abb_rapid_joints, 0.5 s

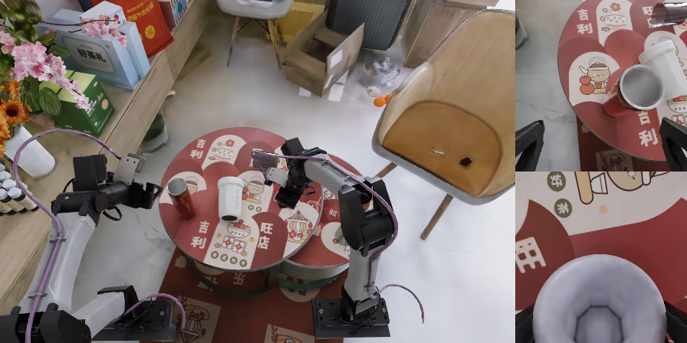R joints 21 112 79 -50 -10 -40, 345 -141 74, 4 21 -98, 89 -46 -6, 63. L joints 5 64 56 -44 22 15, 302 272 232, 61 -32 -72, -36 -93 11, 89. Camera -129 -27 975, 54 -2 -84, -1 -100 2
T_ROB_R: MoveAbsJ [21.4,111.6,78.7,-50.5,-10.5,-40.4], vmax, fine, tool0;
T_ROB_R: g_MoveTo 62.5;
T_ROB_L: MoveAbsJ [4.8,63.7,55.9,-43.6,21.6,15.5], vmax, fine, tool0;
T_ROB_L: g_MoveTo 88.8;

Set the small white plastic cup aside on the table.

T_ROB_R: MoveAbsJ [-4.3,116.9,69.4,-22.4,-61.7,-68.9], vmax, fine, tool0;
T_ROB_R: g_MoveTo 21.6;
T_ROB_L: g_MoveTo 88.9;
